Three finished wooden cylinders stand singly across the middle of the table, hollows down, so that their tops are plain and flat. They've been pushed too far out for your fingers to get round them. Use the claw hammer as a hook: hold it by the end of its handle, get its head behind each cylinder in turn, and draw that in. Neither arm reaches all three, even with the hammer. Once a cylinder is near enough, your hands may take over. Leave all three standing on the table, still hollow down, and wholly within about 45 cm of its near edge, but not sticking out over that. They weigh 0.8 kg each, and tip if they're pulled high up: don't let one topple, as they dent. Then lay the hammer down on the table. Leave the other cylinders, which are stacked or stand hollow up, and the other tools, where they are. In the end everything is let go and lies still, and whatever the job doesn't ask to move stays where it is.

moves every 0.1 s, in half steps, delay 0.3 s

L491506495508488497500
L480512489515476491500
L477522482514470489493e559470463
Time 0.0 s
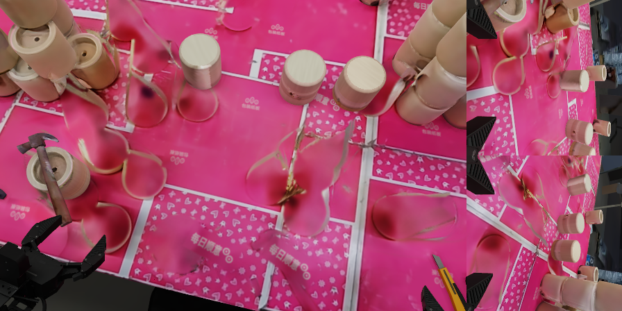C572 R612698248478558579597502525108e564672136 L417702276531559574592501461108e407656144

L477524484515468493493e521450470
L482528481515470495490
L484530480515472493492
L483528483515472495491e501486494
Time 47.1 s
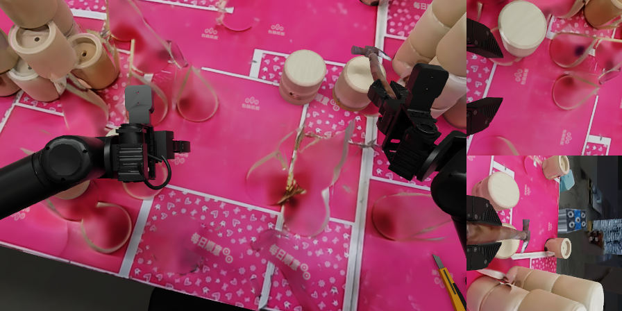C572 R587677349512559580599501485025e609652223 L460697318498595530600500504062e383638256

R497508509500498500490
R493514519500496498490
R490520524500494498490
R486520523498494500490
R490520522498494500490
R490518524500494498490
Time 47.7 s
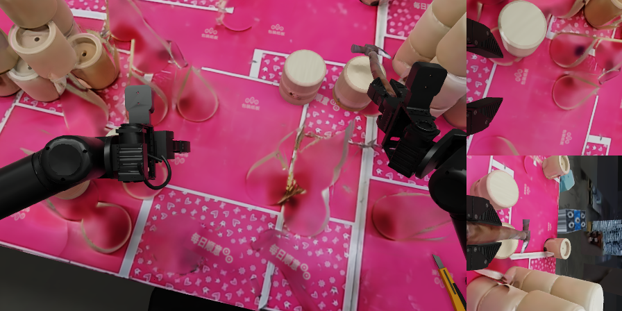C572 R587678352511559580599500487025e608652224 L460697318498595530600500504062e383638256

R493512515
R490514514500496500490
R489516520500494500490
R488520522500494500490
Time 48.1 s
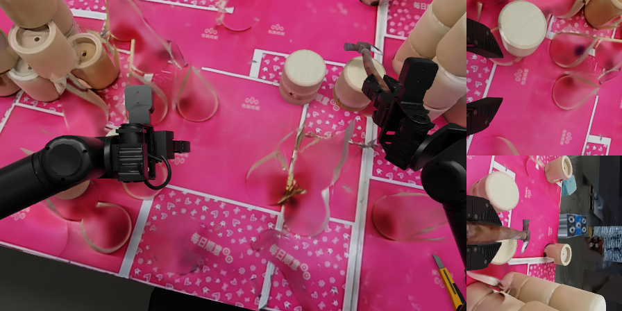C572 R586682356508559580600499490025e606652227 L460697318498595530600500504062e383638256

R488520524500494500490
R488520524
R488520522498494500490
R488512514
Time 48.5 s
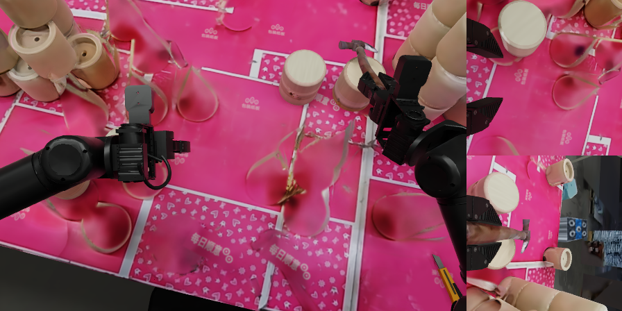C572 R585685360505559580600500494025e605652229 L460697318498595530600500504062e383638256

R492512514
R493518517500496500490
R487524520500494500490
R489522520500494500490
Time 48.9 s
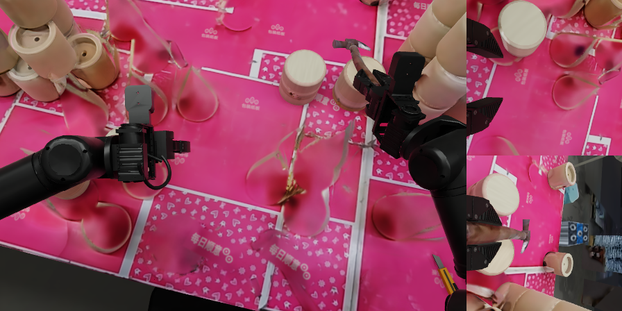C572 R584688363503560580600500496025e603652231 L460697318498595530600500504062e383638256

R487522520
R487522520500496500490
R490514514
R492516510500496500490
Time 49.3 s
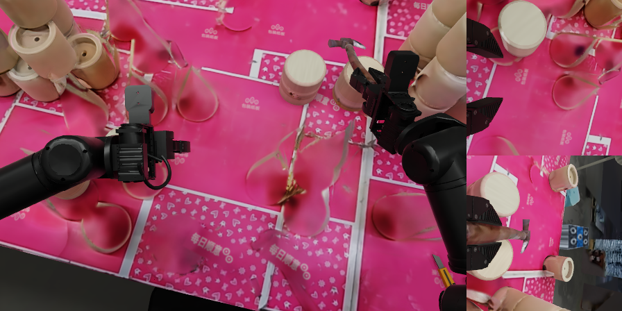C572 R583692367500559580600500500025e601652233 L460697318498595530600500504062e383638256

R492520514
R488528512500496500490
R486530513
R488528514500496500490
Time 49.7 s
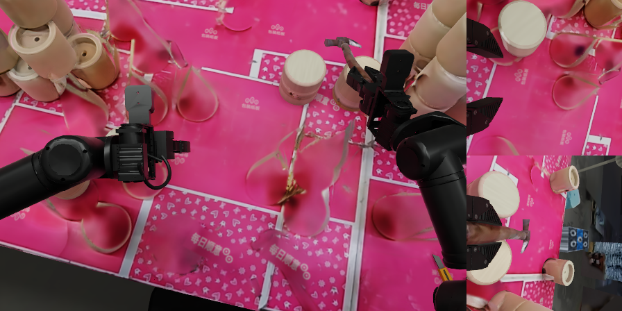C572 R582695370499559581600500502025e599652235 L460697318498595530600500504062e383638256

R490528512500494500490
R491516508
R493518505
R491524506
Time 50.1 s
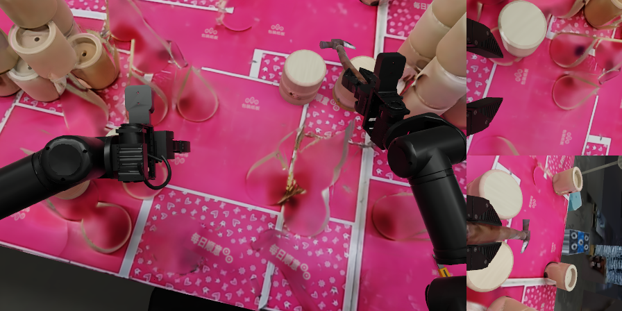C572 R580701372496559581600500504025e596653237 L460697318498595530600500504062e383638256

R489532504498496500490
R488536502
R490534504500496498490
R491528506
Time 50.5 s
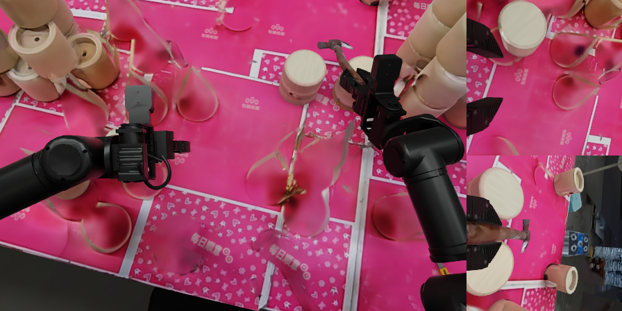C572 R580705374496559581600500505025e595654238 L460697318498595530600500504062e383638256

R490536500
R489538498498496500490
R489538498
R492536499
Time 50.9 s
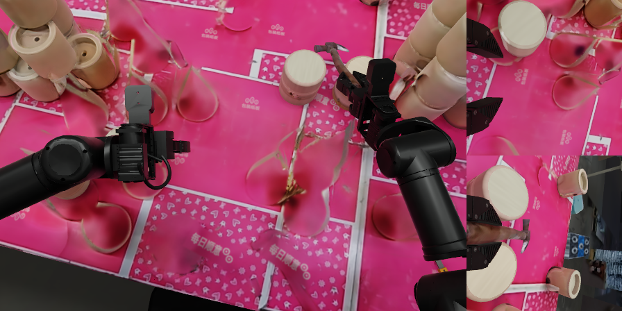C572 R579710375495559581600499507025e592655239 L460697318498595530600500504062e383638256

R491532497
R489532498
R490534500498496500490
R489538498
